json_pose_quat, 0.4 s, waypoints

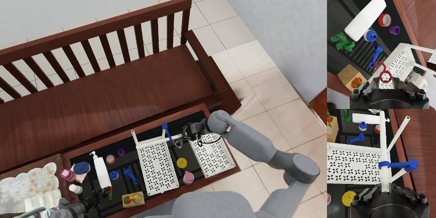R 486 -33 276, 10 54 -84, 94 22 25, 16. L 232 333 221, 49 -47 -74, 72 -26 65, 27. Camera 65 52 1461, 44 -1 -90, -3 -100 -1
{"right": {"position": [0.486, -0.033, 0.276], "rotation": [0.125, -0.568, -0.772, -0.255], "gripper": 0.016}, "left": {"position": [0.232, 0.333, 0.221], "rotation": [0.352, 0.789, 0.496, 0.091], "gripper": 0.027}}

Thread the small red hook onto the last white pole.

{"right": {"gripper": 0.000}, "left": {"position": [0.270, 0.310, 0.231], "rotation": [0.406, 0.767, 0.490, 0.085], "gripper": 0.000}}
